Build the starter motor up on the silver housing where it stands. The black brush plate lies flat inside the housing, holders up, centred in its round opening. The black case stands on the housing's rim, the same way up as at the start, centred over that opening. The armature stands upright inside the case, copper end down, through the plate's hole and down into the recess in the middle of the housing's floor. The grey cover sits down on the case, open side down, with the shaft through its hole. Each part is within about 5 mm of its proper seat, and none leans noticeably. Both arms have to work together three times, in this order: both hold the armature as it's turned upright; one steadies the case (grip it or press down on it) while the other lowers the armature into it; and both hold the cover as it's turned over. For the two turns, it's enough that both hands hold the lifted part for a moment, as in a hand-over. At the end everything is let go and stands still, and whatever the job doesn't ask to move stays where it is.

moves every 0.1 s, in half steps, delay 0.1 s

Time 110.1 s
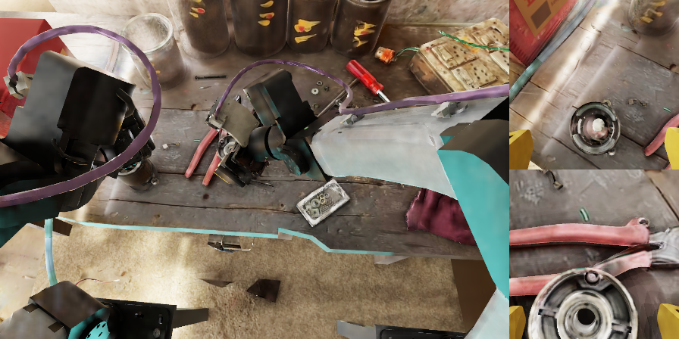C567 R485632316438572531545500590078 L444596303472573562591500542077

R496484501499502502486 L496474499496496478500
R496474501499500502486 L495470496495492461500
R496446501499500502486 L490478491489488438500
R496418501499500502486 L496486486488488419500
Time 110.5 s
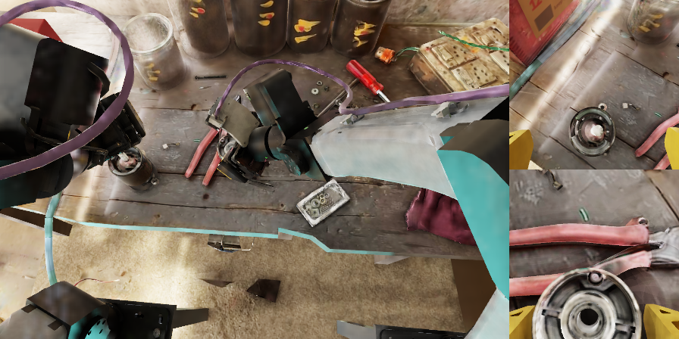C567 R485632316438573530545501589057 L441590304477577560587488548077

R486388498497504512486 L503494484487488404500
R478362496496506522493 L517494484489492397500
R458356487489512545493 L529492488493496391500
R440364476479516563493 L536486490496498388500
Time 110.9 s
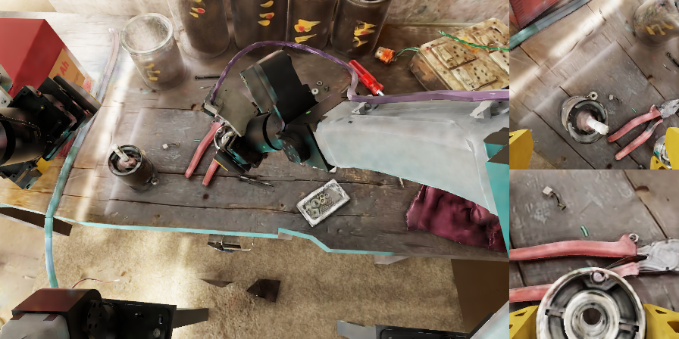C567 R484622316437572531548504588057 L435590302498584554568461563077

R420376466470520581490 L538484492496500386500
R412382459466522594490 L539478495498500387500
R408378460464524602490 L539472495502500388500
R406362466466526609490 L535464496506498389500
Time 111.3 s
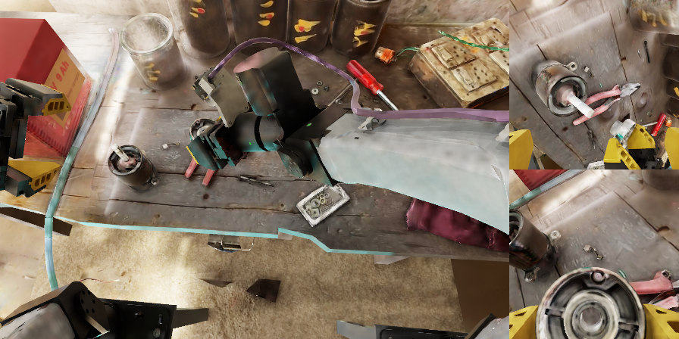C567 R475612312422554531553532578057 L432591301533579551531440573077

R405348474470528614490 L532456497509494392500
R409350477470530616490 L530452496511492393500
R422370483468530607490 L542448500512492410500
R437382488468532601490 L548446502514492423500
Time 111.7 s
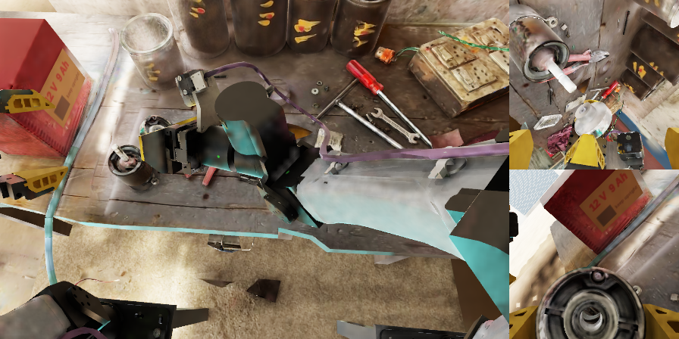C567 R457598305408515537536571561057 L432590301564556553490437577077

R461392497475528584490 L553450503514494446500
R479398506483526572490 L554462501510494459500
R495406515493520552490 L544474499507496469500
R503416520501514540490 L531476501509496478500
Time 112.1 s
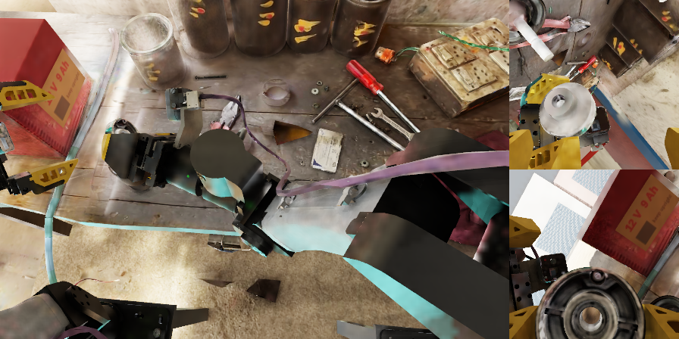C567 R451593302411498545522585548057 L437586302570545555480438576077

R506432514504508528490 L516480503510496480500
R503446509506506521490 L514486502510498482500
R502454507506504516490 L515486500511498484500
R500458506506504514490 L515486500511498484500
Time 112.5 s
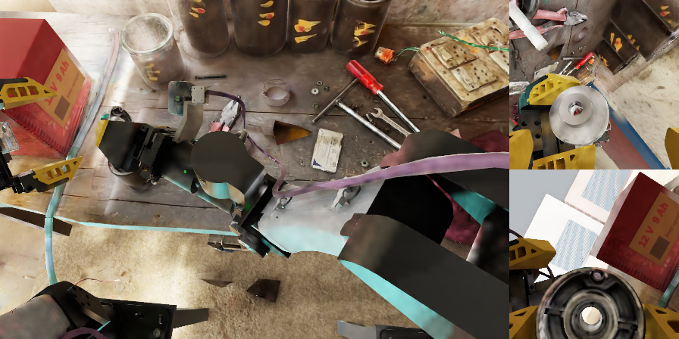C567 R451589304413490549516588546057 L438585302570543556478438575077

R500460506507502512490 L515488500511498484500
R501460504507502512490 L515488498511500484500
R499460504507502512490 L515488498511500484500
R499460504507502512490 L516486496511500484500
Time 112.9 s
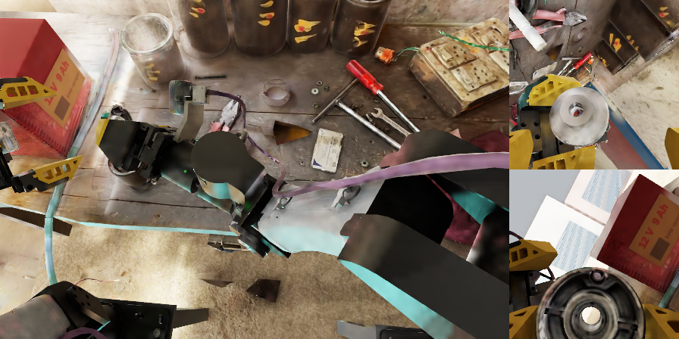C567 R451589304414490549516588545057 L438585302570543557477438575077

R499460504507502512490 L516486496510500486500
R499460504507502512490 L515486498510500486500
R499460504507502512490 L516488496510500486500
R501464504505502510490 L515488498510500486500
R501476502504502507490 L515488498510500486500
R502486501 L516488496510500486500
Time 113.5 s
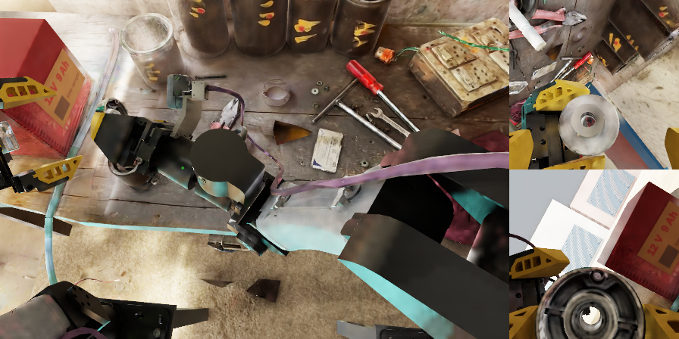C567 R451585305414486550513587547057 L438585302570543557477438575077

R500490500 L516488496510500486500
R500492500 L516488496510500486500
R501494498 L516488496510500486500
R501494498 L515488498510500486500
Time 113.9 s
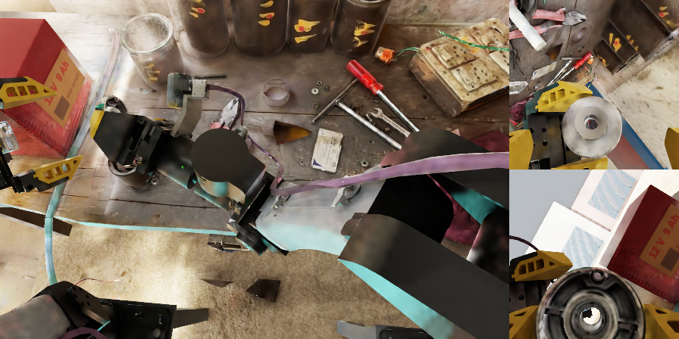C567 R451585305415485550513587547057 L438585302571542557477438575077

R501494498 L513486500510500486500
R501494498 L508486500509500490500
R501494498 L506486502509500492500
R501496498 L506488502508500494500
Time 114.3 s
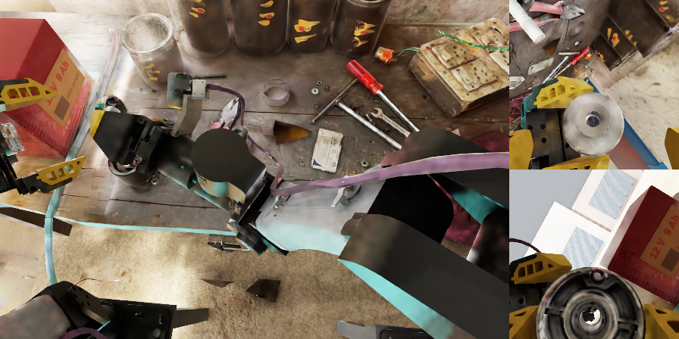C567 R451585305415485550513587548057 L439585302572540557475438575077

R499494498 L506490500508500494500
R501496498 L512490501508500494500
R501496498 L516492503508502494500
R499494498 L527494508509504492500
R499496498 L536496513507504492500
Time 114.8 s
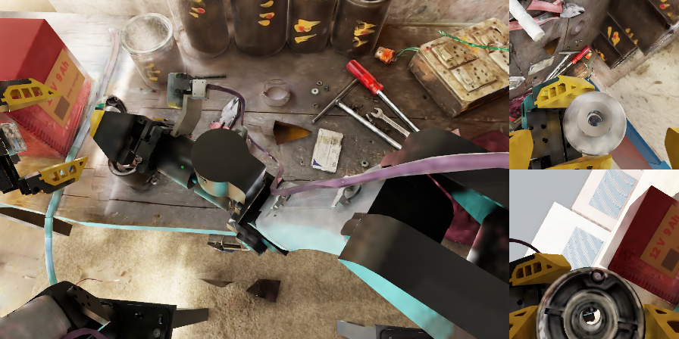C567 R451585305415485550513587548057 L441585301572539557476437574077

R501494498 L541498516507502492500
R501496498 L540494518507500492500
R499496498 L533494522507498492500
R499496498 L529494523506496493500
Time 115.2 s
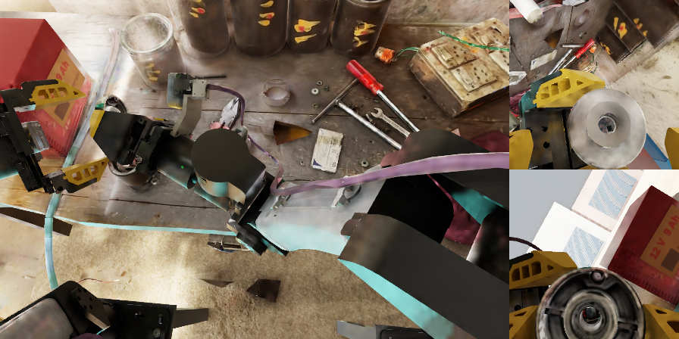C567 R451585305415485550513587548057 L449586302575538554478437575077

R501496498 L520494523504496493500
R501496498 L513494519506496495500
R499496498 L501496517505496497500
R499496498 L499498512
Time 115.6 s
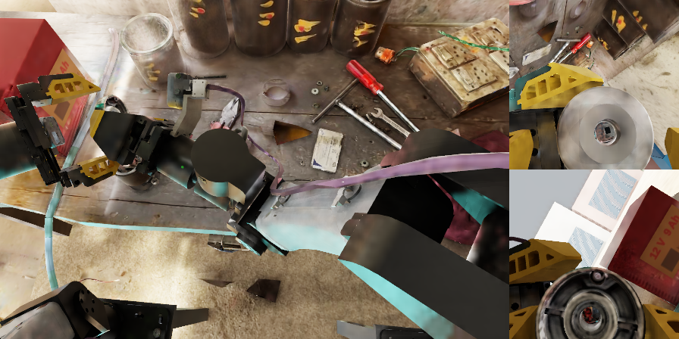C567 R451585305415485550513587548057 L452586304576536555475438574077

R501496498 L498498508
R501496498 L498498506
R501496498
R501496498
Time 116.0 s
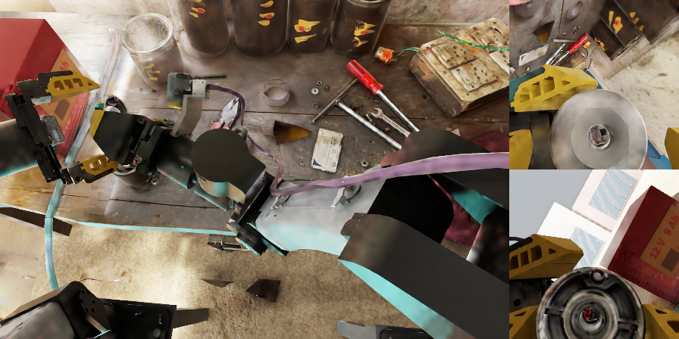C567 R451585305415485550513587548057 L452585305575535556474438574077

R501496498
R501496498
R499496498
R501496498
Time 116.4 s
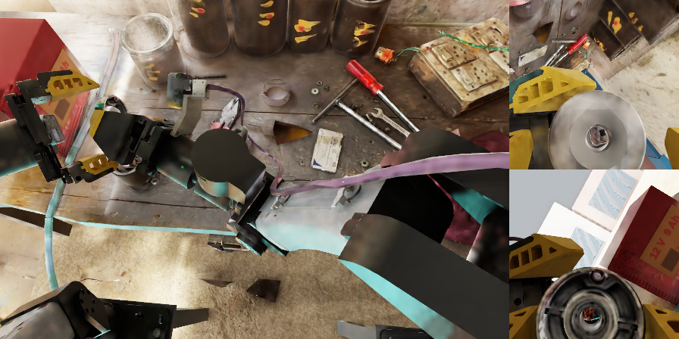C567 R451585305415485550513587548057 L452585305575535556474437573077

R501496498
R501496498
R500496500
R501496498
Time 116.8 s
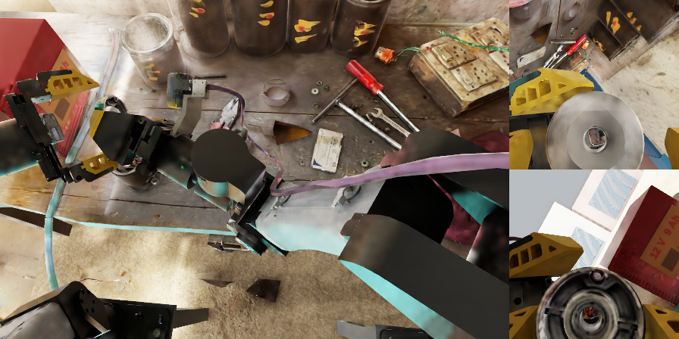C567 R451585305415485550513587548057 L452585305575535557475436573077

R500496500
R500496500
R500496500
R500496500
R500496500
R500496500
R501496498
R501496498
R500496500
hold
R500496500
L501500498500500500492
R500496500 L501500498500500500492
L500500500500500500484
L500502500498500499484
R501496498 L500502500498500499484
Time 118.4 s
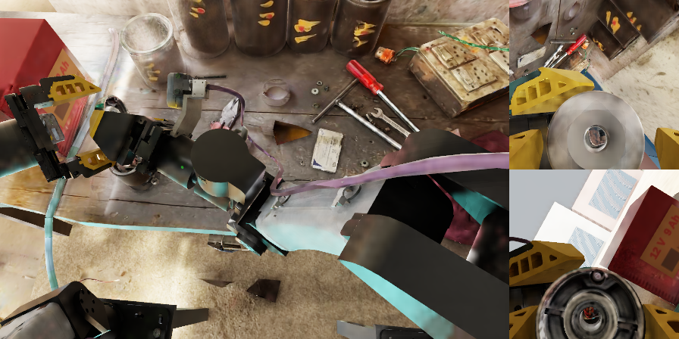C567 R451584305415484551513587548057 L452585305575535556475436573058

L498500501500498500484
L498500501500498500492
L500500500500500500492
L499500502500500500492
